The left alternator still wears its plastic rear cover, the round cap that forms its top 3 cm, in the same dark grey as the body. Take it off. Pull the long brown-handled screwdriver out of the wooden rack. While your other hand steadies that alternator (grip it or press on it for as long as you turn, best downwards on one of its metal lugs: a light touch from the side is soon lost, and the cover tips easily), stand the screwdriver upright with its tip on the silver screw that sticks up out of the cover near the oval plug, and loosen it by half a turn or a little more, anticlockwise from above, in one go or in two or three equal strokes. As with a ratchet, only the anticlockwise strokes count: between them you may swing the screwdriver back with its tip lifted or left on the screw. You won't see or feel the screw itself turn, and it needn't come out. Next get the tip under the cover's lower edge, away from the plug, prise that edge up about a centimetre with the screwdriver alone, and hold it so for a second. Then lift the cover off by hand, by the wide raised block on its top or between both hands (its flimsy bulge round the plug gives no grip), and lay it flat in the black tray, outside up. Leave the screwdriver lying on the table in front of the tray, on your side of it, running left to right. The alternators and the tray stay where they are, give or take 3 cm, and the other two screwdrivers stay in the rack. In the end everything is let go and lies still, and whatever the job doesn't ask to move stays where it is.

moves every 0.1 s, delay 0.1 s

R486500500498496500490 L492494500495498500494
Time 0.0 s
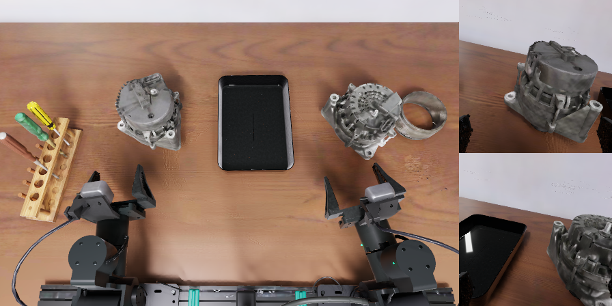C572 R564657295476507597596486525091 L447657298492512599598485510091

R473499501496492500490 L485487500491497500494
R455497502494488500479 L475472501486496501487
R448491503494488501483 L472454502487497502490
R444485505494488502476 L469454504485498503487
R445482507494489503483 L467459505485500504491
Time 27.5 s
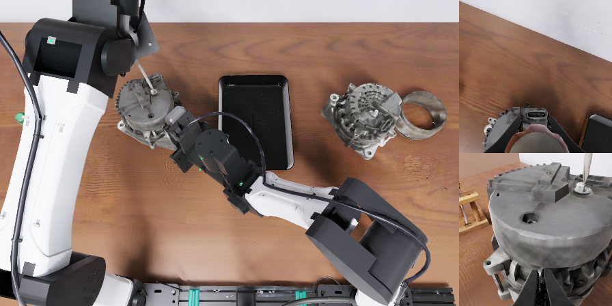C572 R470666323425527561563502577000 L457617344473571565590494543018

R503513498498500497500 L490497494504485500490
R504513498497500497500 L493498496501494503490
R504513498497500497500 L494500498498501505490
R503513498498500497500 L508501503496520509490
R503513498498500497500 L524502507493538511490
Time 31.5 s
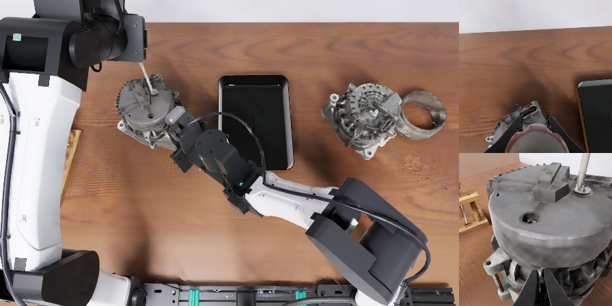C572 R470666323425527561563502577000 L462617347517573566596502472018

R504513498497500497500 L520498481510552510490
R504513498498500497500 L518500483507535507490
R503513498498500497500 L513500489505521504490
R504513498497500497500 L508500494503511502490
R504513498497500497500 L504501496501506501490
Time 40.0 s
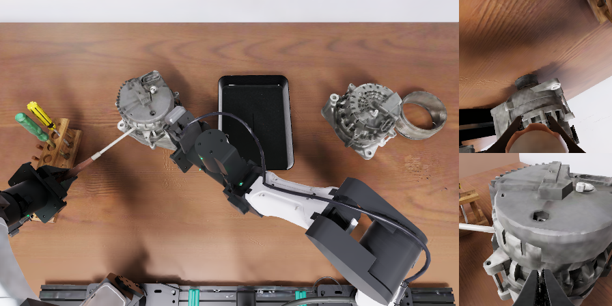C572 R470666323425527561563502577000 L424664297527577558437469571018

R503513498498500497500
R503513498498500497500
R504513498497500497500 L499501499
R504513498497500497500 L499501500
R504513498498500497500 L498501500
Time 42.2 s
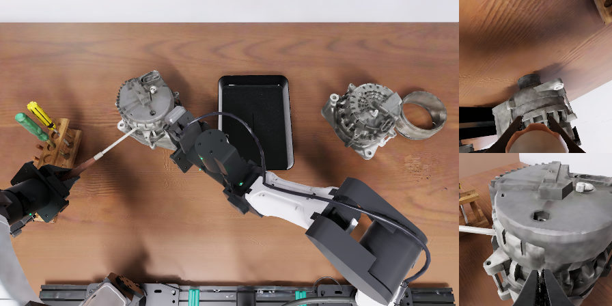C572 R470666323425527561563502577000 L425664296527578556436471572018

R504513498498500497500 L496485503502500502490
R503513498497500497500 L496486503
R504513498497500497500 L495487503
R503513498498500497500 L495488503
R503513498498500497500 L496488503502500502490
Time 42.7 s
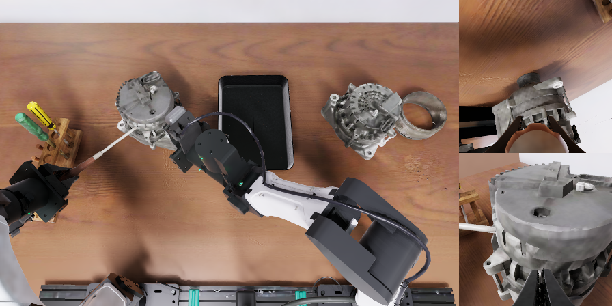C572 R470666323425527561563502577000 L425663296527579556436471572018

R504513498497500497500 L496489503502500502490
R504514498497500497500 L495489503502500502490
R504513498498500497500 L495489503
R504513498498500497500 L496489503
R504513498497500497500 L496489503
R504513498497500497500 L496489503
R504513498498500497500 L496489503
R504513498498500497500 L496489503
R504513498497500497500 L496490503
R504513498497500497500 L498494502
R503513498498500497500 L499497501
R503513498498500497500 L499498500
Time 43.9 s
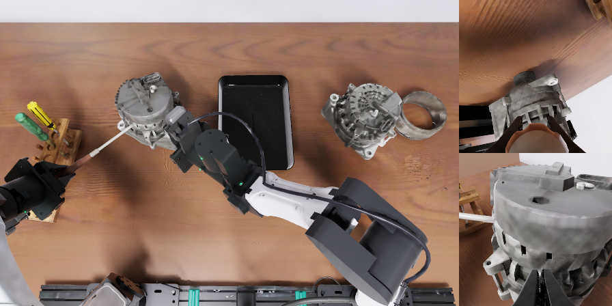C572 R470666323425527561563502577000 L424661297526578557437469571018

R504513498497500497500 L499498500
R504513498497500497500 L499498500
R503513498498500497500 L499498500
R503513498498500497500 L499498500
R504513498498500497500 L500498501
R504514498497500497500 L500498501
R504513498497500497500
R504513498498500497500
R503513498498500497500
R504513498497500497500
R504513498497500497500
R504513498498500497500
R503513498498500497500
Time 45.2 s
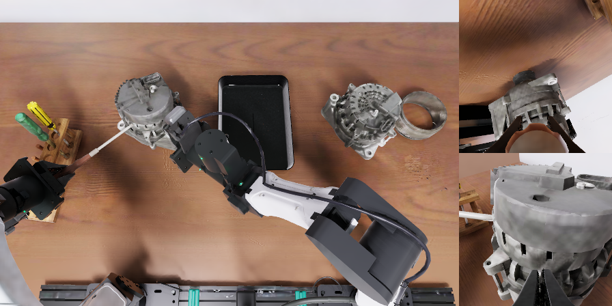C572 R470666323425527561563502577000 L423660297525578557437469571018

R504513498497500497500
R504513498497500497500
R503513498498500497500
R503513498498500497500
R504513498497500497500
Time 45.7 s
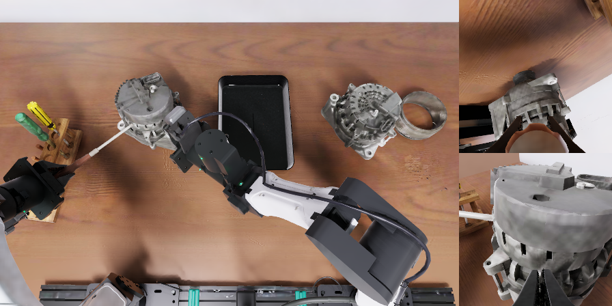C572 R470666323425527561563502577000 L423660297525578557437469571018

R504513498497500497500
R503513498498500497500
R504505498498500498500 L501507499
R504497497499500499500 L502514497499500499490
R505487497500500500500 L502518497
R506476496 L502521496
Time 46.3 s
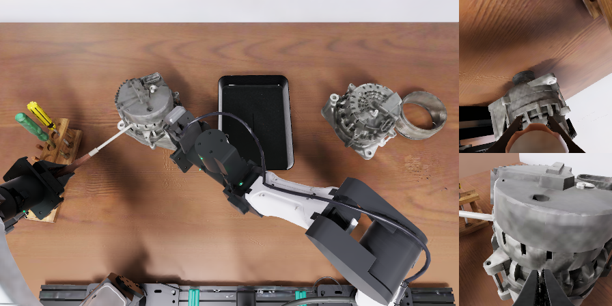C572 R470666323426528560563502577000 L423661298525578557438467571018

R506473496 L503522495498499497490
R505468497502500503500 L503522494498499497490
R508461494504500505500 L503520494497499497490
R513455490504500505500 L503518494497499497490
R524452482505500506500 L500516492497499497490
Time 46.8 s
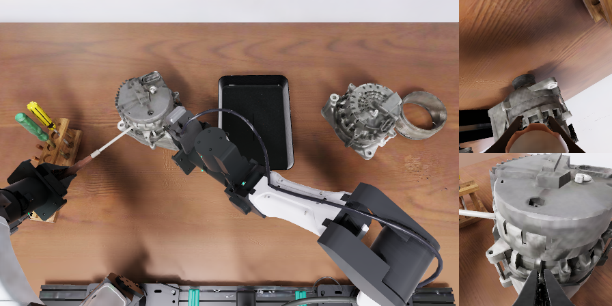C572 R473664321427533559564502577000 L423663297525577558438467571018

R534455474505501506500 L497514489497499496490
R548465473504504505500 L489513483497499496490
R558471475504508504500 L482512479496500496490
R568477482504513504500 L481510475497506498490
R575480487505518505500 L483506473498513501490
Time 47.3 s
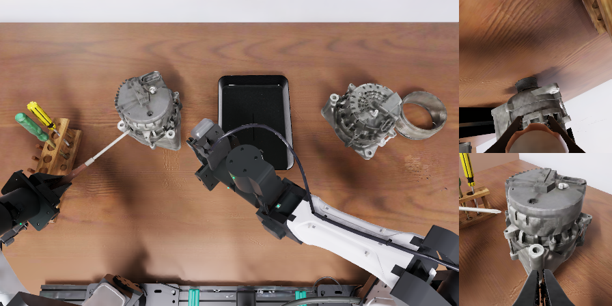C572 R490656309428530562566501575000 L418665291529577557434472570018

R580484492505521505500 L498508476498522503490
R582487492504522505500 L510511481498528504490
R582487493504522505500 L528516484498531503490
R582487492505522505500 L540520485497532503490
R581487491506522505500 L553522490496528503490
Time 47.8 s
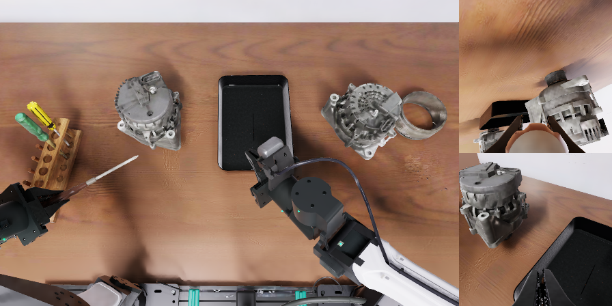C572 R521654304445527579582501557000 L424665285544577547458472586018

R580489490506521505500 L563524492495523503490
R579490489506520505500 L568523495495517502490
R577491488506520504500 L569524498494512501490
R564491488506515504500 L571528498490507498490
R551491489507511503500 L571529497487504498490
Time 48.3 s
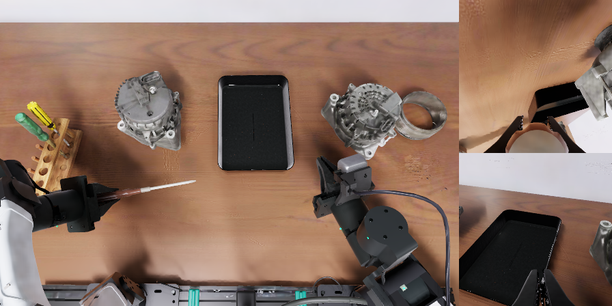C572 R555652299472522594596502528000 L452671288553578533491467594018

R534494490506506501500 L570531496485502497490
R522496491505502500500 L568534496483500499490
R509497494504499499500 L565539495481499501490
R501498496503497499500 L562543494480498503490
R497499497503497499500 L560543498482498504490
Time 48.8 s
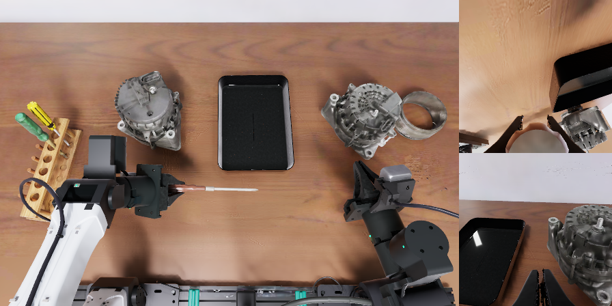C572 R565651297480520596598503520000 L485677292561577518508471595018

R499498498503498499500 L558538504487498505490
R500502499501499499500 L538544500489496507490
R500507501499499499500 L521547498491495508490
R501507501 L503547496493493508490
R501505500 L493546493494494507490
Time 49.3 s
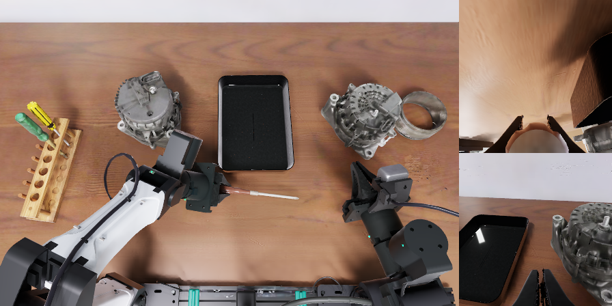C572 R565652297479522595598503521000 L505690293561579509513479597018

L487541489494494507490
L487535488494496507490
L488528489495496507490
L488524490496496507490
R501498499 L488522490496496507490
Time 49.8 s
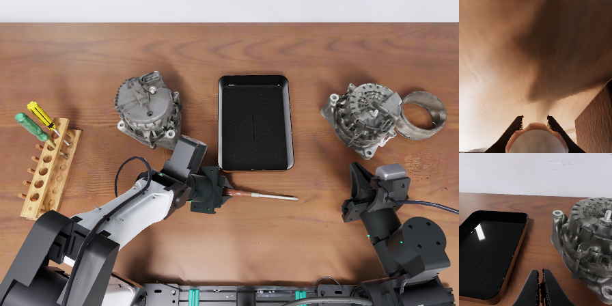C572 R565653297479523595598503521000 L505696293560579508511481597018

R500496499 L488521490496497507490
R500497500 L491512495499497505490
R500497500 L494503501502497504490
R500497500 L494503500502497504490
R500497500 L494504500502497504490
R500497500 L494505500501497504490
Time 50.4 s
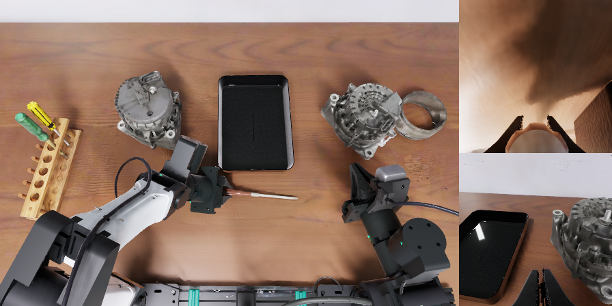C572 R565653297479523595598503521000 L505696293560579509511480597018

R500497500 L494506499501497504490
R500497500 L494506499501497504490
R500497500 L494506499501497504490
R500497500 L494506499501497504490
L494506499501497504490
L494506499500498503490
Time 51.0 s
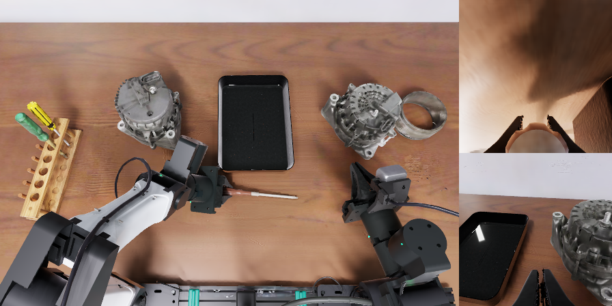C572 R565653297479522595598502521000 L505696294559580511510479597018

L494507497499498503490
L495506496
L496506496
L496506496
L496506496
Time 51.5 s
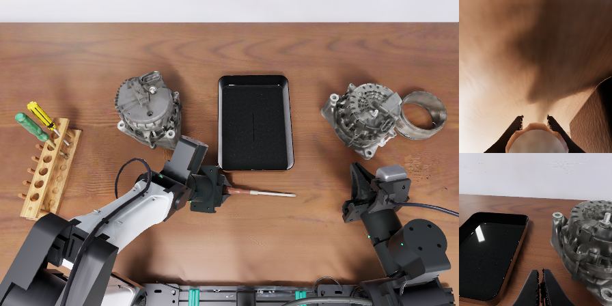C572 R565653297479521595598502521000 L504696294558580512509479597018

L496508495
L496510496
L496511495
L496512495
L496512494497500502517
L496512494497500502517
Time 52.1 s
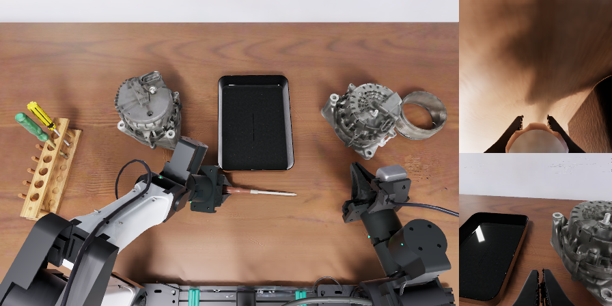C572 R565653297479521595598502521000 L504696295559580513509477597020

L496512494497500502514
L495512493496500502500
L495513492496500502500
L495513492496500502500
L495504492497501503500
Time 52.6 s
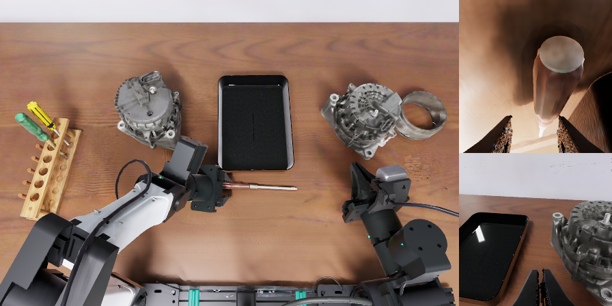C572 R565653297479521595598502521000 L504696295559580514509476597034

L495495492498503503500
L495479493500505503500
L498464500504507503500
L494450510510512506505
L486445513514517510505
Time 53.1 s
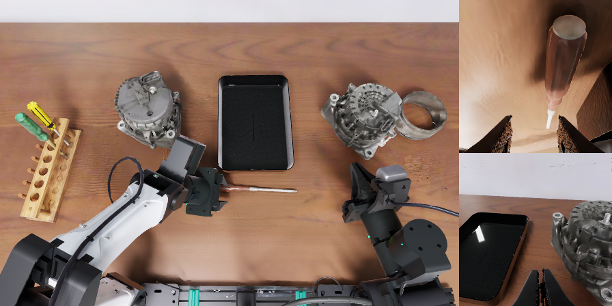C572 R565653297479521595598502521000 L502687291556583508515481597036

L475445516518522516509
L466447520520524520507
L461449523522527523509
L458450523522528525506
L456453525522529527510
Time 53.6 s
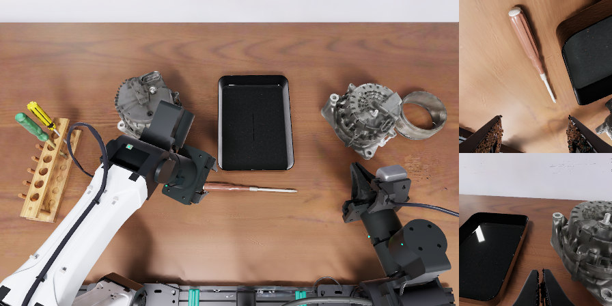C572 R565653297479521595598502521000 L491664294539592508547473584050

L454455529522529527507
L450463537521529528510
L448472543518529530507
L447486551514529530509
L447494555512528529506
